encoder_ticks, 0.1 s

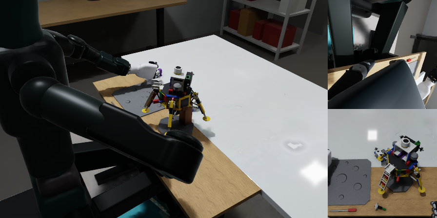R joints -59 -64 110 -17 -78 10 -42, 242 -125 82, -8 69 -71, -13 70 70, 28, tips -29 57 214, -22 101 208, -28 67 143, -46 80 131, -69 90 130. L joints -49 43 -74 41 110 13 6, 619 370 37, 78 39 -48, 45 -90 0, 38, tips 6 64 219, 1 121 214, 16 74 153, 34 84 140, 58 94 142. Camera -34 -789 747, 42 69 -58, 85 -52 -1
1382,1321,3298,1860,1164,2163,1568,28,-29,57,214,-22,101,208,-28,67,143,-46,80,131,-69,90,130,1492,2538,1204,2512,3297,2200,2120,38,6,64,219,1,121,214,16,74,153,34,84,140,58,94,142

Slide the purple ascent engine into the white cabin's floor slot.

1382,1321,3298,1860,1164,2163,1568,34,-29,57,214,-22,101,208,-28,67,143,-46,80,131,-69,90,130,1493,2521,1214,2555,3297,2203,2149,45,6,64,219,1,120,214,16,74,153,34,84,140,58,94,142
